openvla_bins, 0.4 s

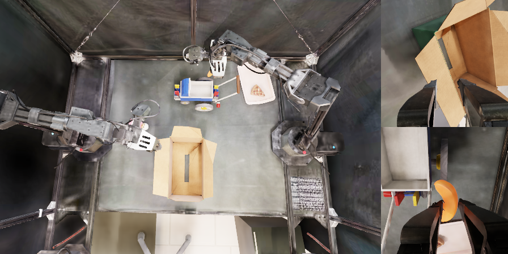R 102 -244 906, -6 21 97, -1 -98 21, 17. L -126 69 769, 50 24 83, 82 18 -54, 26. Camera 987, -1 -21 -98

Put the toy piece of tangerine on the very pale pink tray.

165 108 136 126 125 114 11 144 111 122 142 138 158 103
